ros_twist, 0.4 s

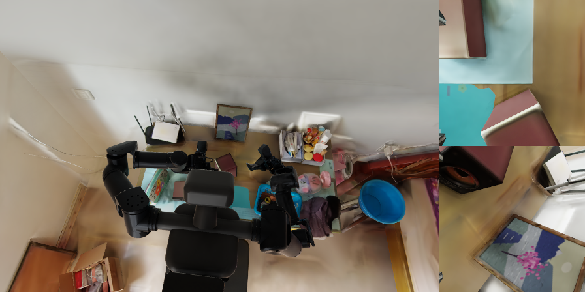R 462 -197 171, 52 59 -62, 77 -64 3, 107. L 323 52 187, 8 -11 -99, 5 -99 11, 107. Camera -147 -42 1446, 46 3 -89, 10 -99 2

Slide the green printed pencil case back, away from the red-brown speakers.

right_twist: {linear: {x: -0.003, y: 0.067, z: 0.002}, angular: {x: -0.06, y: 0.02, z: 0.44}}
right_gripper: {position: 0.107}
left_twist: {linear: {x: -0.012, y: 0.109, z: 0.001}, angular: {x: 0.06, y: -0.39, z: -0.23}}
left_gripper: {position: 0.107}
